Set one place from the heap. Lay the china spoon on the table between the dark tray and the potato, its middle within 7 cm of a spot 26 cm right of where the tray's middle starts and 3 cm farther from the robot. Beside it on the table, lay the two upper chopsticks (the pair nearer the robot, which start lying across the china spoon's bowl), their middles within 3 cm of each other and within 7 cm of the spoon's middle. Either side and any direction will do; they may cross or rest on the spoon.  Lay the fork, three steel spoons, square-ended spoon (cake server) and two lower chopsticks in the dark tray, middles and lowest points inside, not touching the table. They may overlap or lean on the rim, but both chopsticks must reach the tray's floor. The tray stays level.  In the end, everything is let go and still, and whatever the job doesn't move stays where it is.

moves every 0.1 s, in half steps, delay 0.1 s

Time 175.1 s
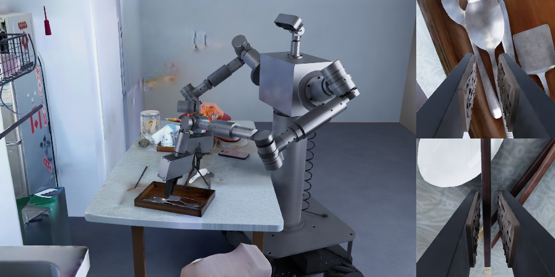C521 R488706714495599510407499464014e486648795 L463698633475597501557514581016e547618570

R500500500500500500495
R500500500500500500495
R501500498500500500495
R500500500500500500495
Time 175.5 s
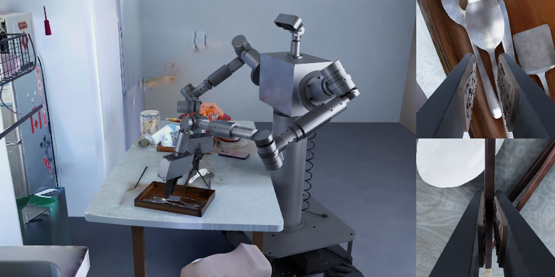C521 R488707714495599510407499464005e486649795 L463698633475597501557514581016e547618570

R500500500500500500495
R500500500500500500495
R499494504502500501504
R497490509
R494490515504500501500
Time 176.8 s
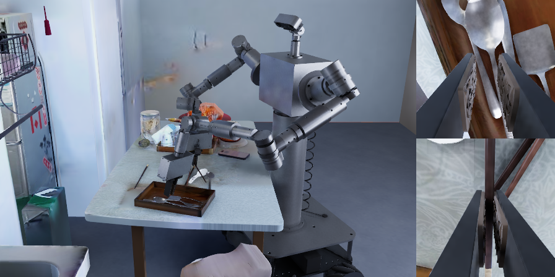C521 R486703720493599515407499464005e485648797 L463698633475597501557514581016e547618570

R495482513
R497478508
R499478504
R499480502
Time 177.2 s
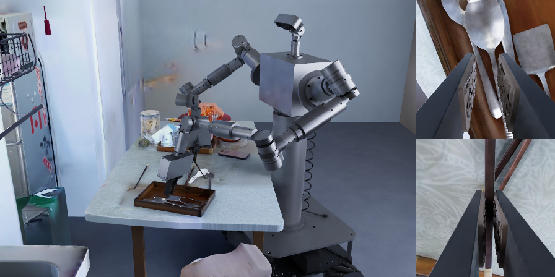C521 R485699723494599515407500464005e484647798 L463698633475597501557514581016e547618570

R498490499
hold
hold
hold
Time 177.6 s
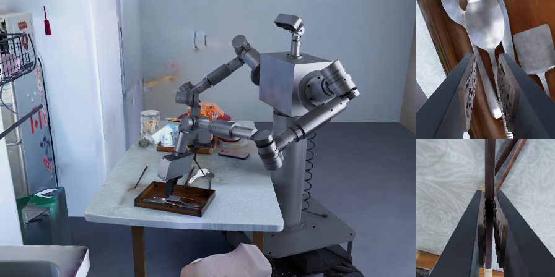C521 R485697723494599515407499464005e484647798 L463698633475597501557514581016e547618570

R486498491500504500500e501500492
R450496469493514502500e502500484
R404494448486524503500e503500475
R368494441484530503500e504498465
R350500451485536501500e504496459
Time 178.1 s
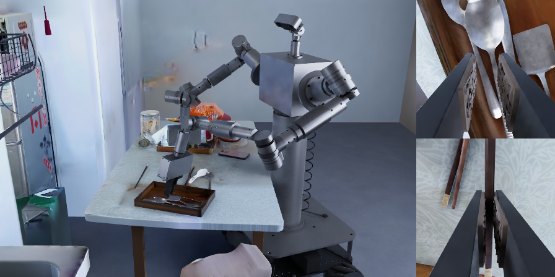C521 R470696716494599509403496477005e484647794 L463698633475597501557514581016e547618570

R352510469486536497500e506496460
R369522490489532496500e507496462
R396532504493526495500e505496468
R428534512496520494500e503496474
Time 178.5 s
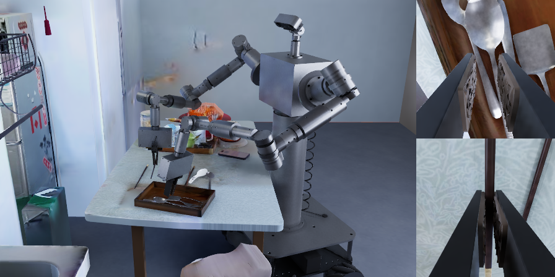C521 R440699711497600501400497502005e485646786 L463698633475597501557514581016e547618570

R462522510498512495500e504498484
R486508503e501498492
hold
hold
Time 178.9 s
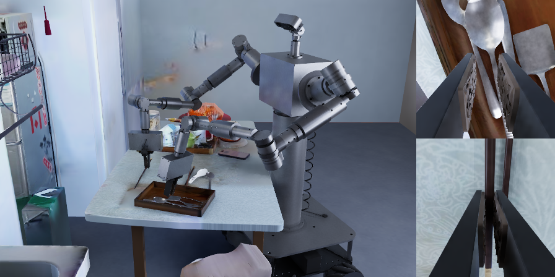C521 R432703712500600500400500509005e486645783 L463698633475597501557514581016e547618570

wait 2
R501510498
R503520499
R502516501
R499514502
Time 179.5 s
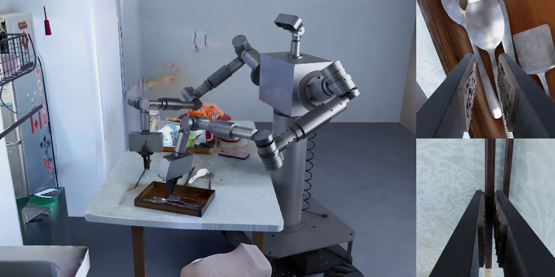C521 R432705711500600499400500509005e486646783 L463698633475597501557514581016e547618570

R499516502
R502512501
R502508501
R500504500500500500514
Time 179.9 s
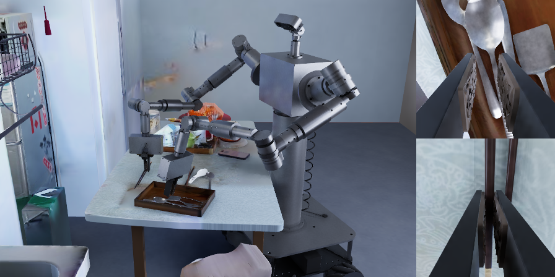C521 R432707711500600499400500509005e487646783 L463698633475597501557514581016e547618570

R500502500500500500509
hold
hold
hold
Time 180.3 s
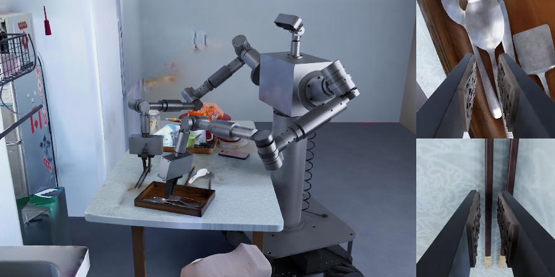C521 R432708711500600499400500509013e487646783 L463698633475597501557514581016e547618570

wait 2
R500494500
R500486500
R499484502
R500482500
R500482500500516500511
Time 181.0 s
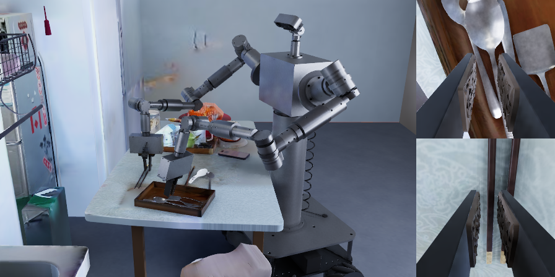C521 R433706712500600500400500509013e487646783 L463698633475597501557514581016e547618570

R500482500500532500511
R500482500500536500500
R500482500500536500500
R500490500500518500500e507502486
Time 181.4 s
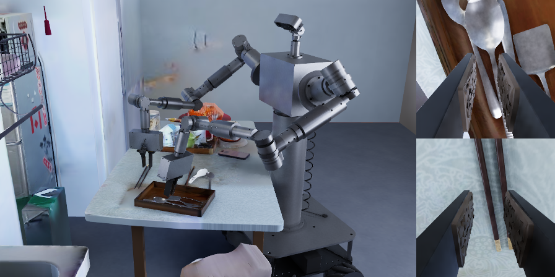C521 R432702712500600500405500532024e487646782 L463698633475597501557514581016e547618570

Re506502489
hold
hold
hold
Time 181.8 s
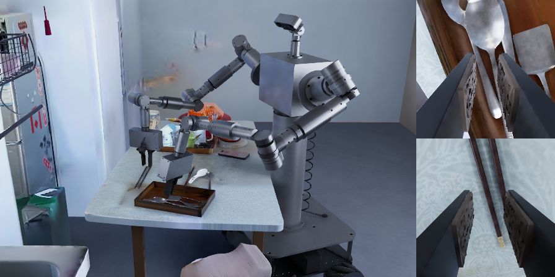C521 R432701712499600499407500536024e488646781 L463698633475597501557514581016e547618570

R504498495e499498497
R513492483499504502500e499498497
R526486469499506504500e497498501
R543484458496506505500e497500501
R558484453496508505500e497500503
R574486450497510503500e495498502
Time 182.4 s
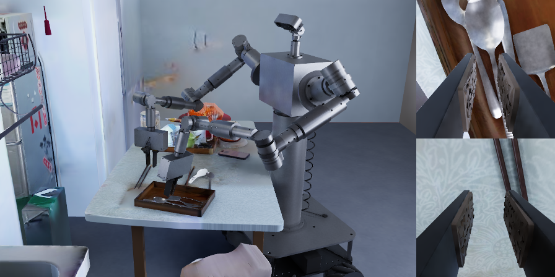C521 R440698704497600498409498541024e487646781 L463698633475597501557514581016e547618570

R588490451497508503500e494498504
R601494458497506501500e494498504
R607500469499506497500e494498504
R611508481501506496500e494498504
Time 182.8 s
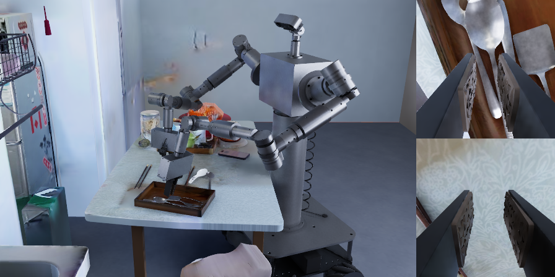C521 R460697695496600496412498547024e486646781 L463698633475597501557514581016e547618570

R607512493503506497500e493498506
R599514502504506495500e493498506
R584514510504504495500e493498506
R562510510503502497500e496498505
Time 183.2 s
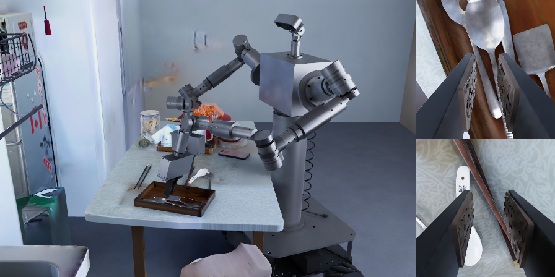C521 R483699693499600498414500552024e485646782 L463698633475597501557514581016e547618570

R535508509e497500501
R511504504e500500500
hold
hold
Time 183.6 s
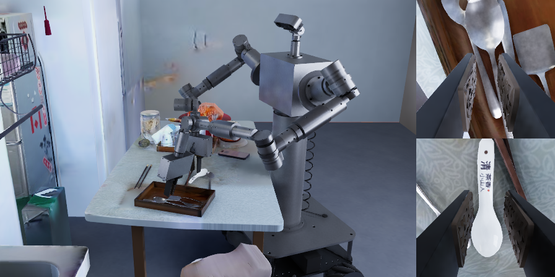C521 R489700695499600500415500552024e485646783 L463698633475597501557514581016e547618570

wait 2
R503508499
R505518498
R505522498
R503524499e522518499
R503522499e524520498
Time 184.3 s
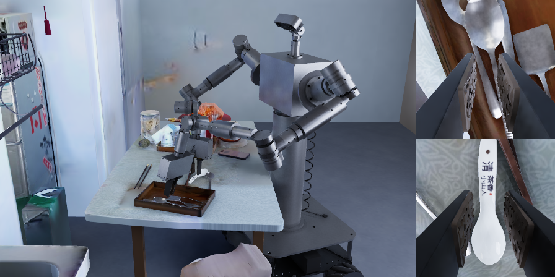C521 R489704694499600499415500552024e486647783 L463698633475597501557514581016e547618570

R502520501
R502516501
R500512500
R500508500
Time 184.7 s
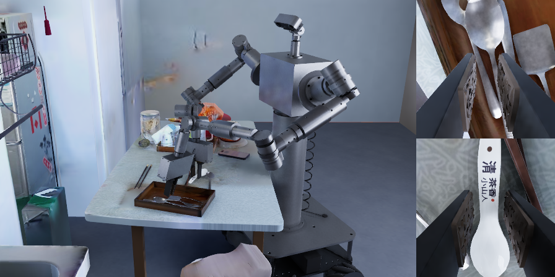C521 R490708694499600499415500553024e489649784 L463698633475597501557514581016e547618570

R500504500
R500502500500500500494e514510497
R500502500500500500494e512508496
R502502501501500498489
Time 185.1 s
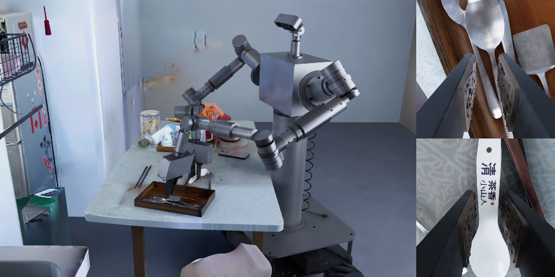C521 R489709694499600499415500552020e490650784 L463698633475597501557514581016e547618570

R500500500500500500494
R500500500500500500490
R502500501500500500494
R502500501500500500494
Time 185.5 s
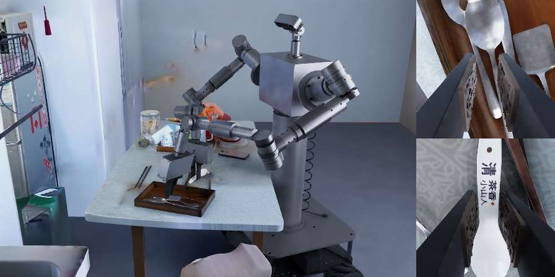C521 R489709694499600499415500552018e490650783 L463698633475597501557514581016e547618570

R500496500500500500494
R500492500500500500504
R500486500
R500480500
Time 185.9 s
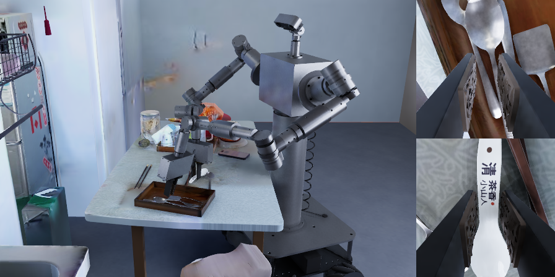C521 R490708695499600500415500552018e490650783 L463698633475597501557514581016e547618570

R500478500
R500478500e507504492
R498478499e510506491
R501480498
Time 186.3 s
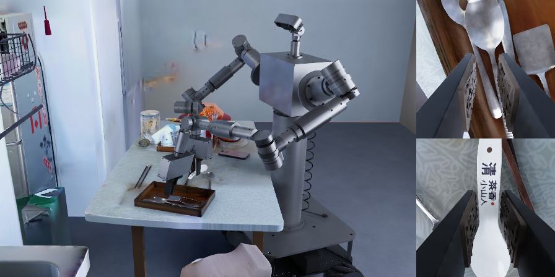C521 R489703694499600499415500553018e490650782 L463698633475597501557514581016e547618570

R502480501
R500478500
R500478500
R500480500
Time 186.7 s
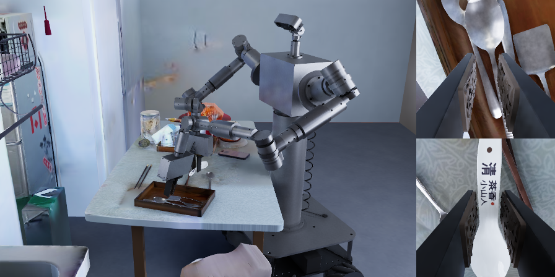C521 R490699695500600500415500552018e490650781 L463698633475597501557514581016e547618570

R501488498e509504493
Re511506493
hold
hold
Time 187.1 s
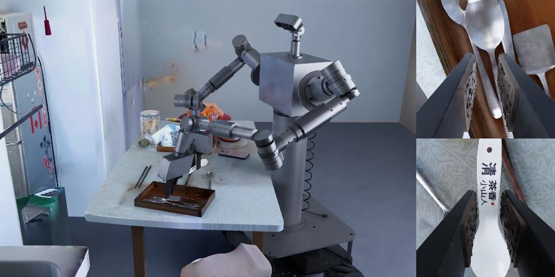C521 R489696694499600499415500553018e491650780 L463698633475597501557514581016e547618570

hold
R494502500502496501500e496496499
R479510499503490499500e485488499
R456520499503482497500e473478503
R432524499503474499500e463468503
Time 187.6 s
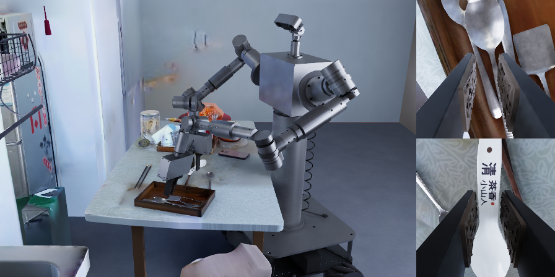C521 R487698694501600501412500547018e489648780 L463698633475597501557514581016e547618570

R413522500503472499500e454460504
R397520503503472499500e452452504
R387516505501472498500e452448504
R380504507498474499500e453448506
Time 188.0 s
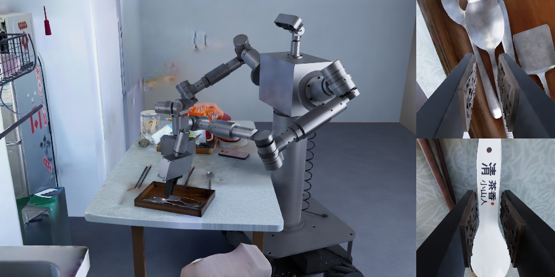C521 R468703694502600503403501526018e480640781 L463698633475597501557514581016e547618570

R381496510497480503500e459450506
R394492510497486503500e468458505
R416490509497490503500e475466504
R449492505497494501500e485480505
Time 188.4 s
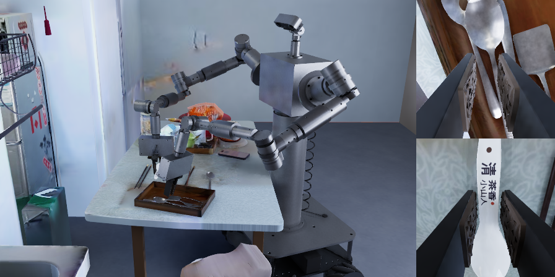C521 R445703696500600501401500511018e472630782 L463698633475597501557514581016e547618570

R482496502e495492502
R497498501
hold
hold
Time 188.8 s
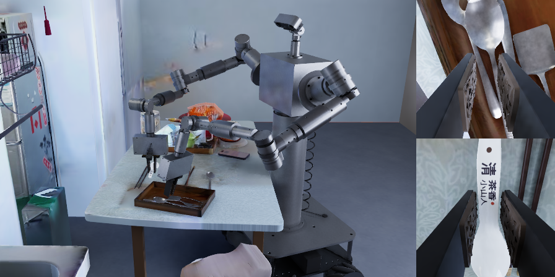C521 R440702697500600500400500509018e470628782 L463698633475597501557514581016e547618570

hold
R500508500
R500516500
R498518499
R501520498e520526492
R500518500e524530494
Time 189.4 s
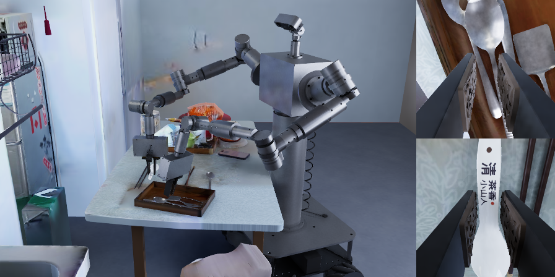C521 R440705696500600500400500509018e471629782 L463698633475597501557514581016e547618570

R504518501
R502514501
R501508498
R500504500500500500514e511512498
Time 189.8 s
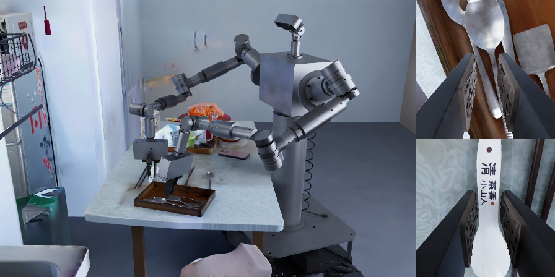C521 R440708697500600500400500509018e474633781 L463698633475597501557514581016e547618570

R500502500500500500505e510512497
hold
hold
hold
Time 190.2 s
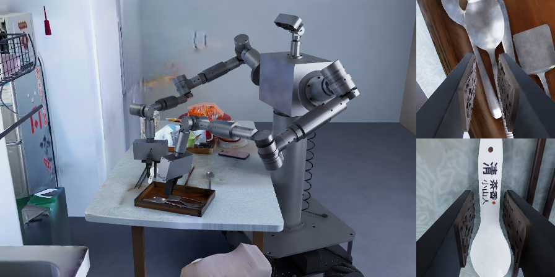C521 R440708696500600500400500509023e475634780 L463698633475597501557514581016e547618570

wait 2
R500492500
R500486500
R500482500
R500482500e509508499
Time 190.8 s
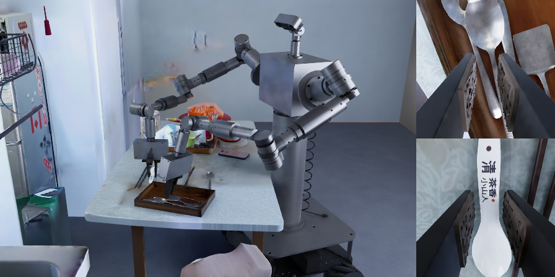C521 R440707697500600500400500509023e475634780 L463698633475597501557514581016e547618570

R500482500500500500506e512512496
R500482500500500500506
R500484500500500500540
R498482499499500502540
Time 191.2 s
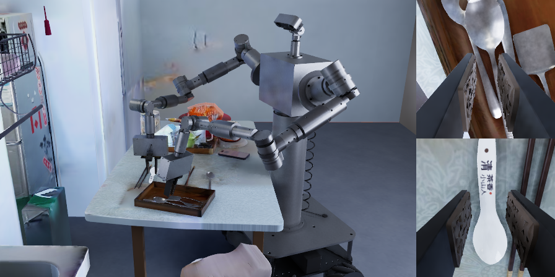C521 R440703697500600500400500509038e476634779 L463698633475597501557514581016e547618570

R500490500500500500530
R500498500500500500510e508508496
Re508510496
hold
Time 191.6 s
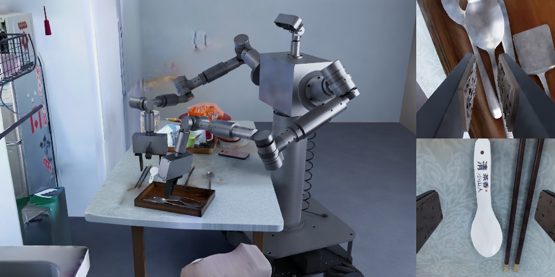C521 R439701697499600500400499509077e476634779 L463698633475597501557514581016e547618570

hold
hold
R492488516495502496500e496504522
R470458559482504491500e490510579
R439418618467506490500e487510645
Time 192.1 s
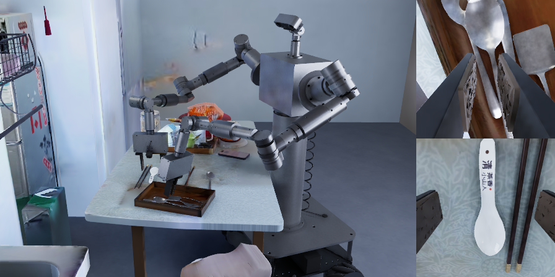C521 R439698699502600496400502508077e476635785 L463698633475597501557514581016e547618570

R422384672463506495500e496502686
R424366696469504508500e511486691
R445374678479500516500e519476663
R472416622489498513500e518478607
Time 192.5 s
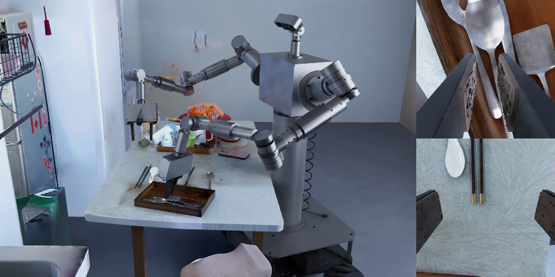C521 R424673734500596472400503510077e476635818 L463698633475597501557514581016e547618570

R488468549496500505500e508490541
R498496510
hold
hold
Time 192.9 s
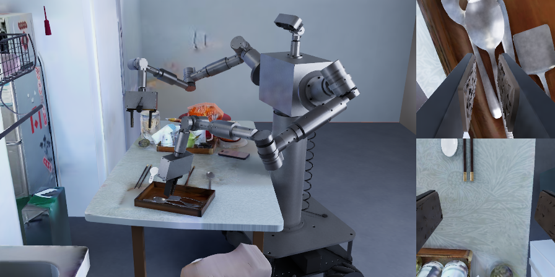C521 R422665745497595469400500509077e478633829 L463698633475597501557514581016e547618570

hold
L500500511500504500500e495498507
L501504539500516496500e482498525
L504508576499528491500e468496552
L511508610498540489500e457492576
L516506631496550488500e453486593
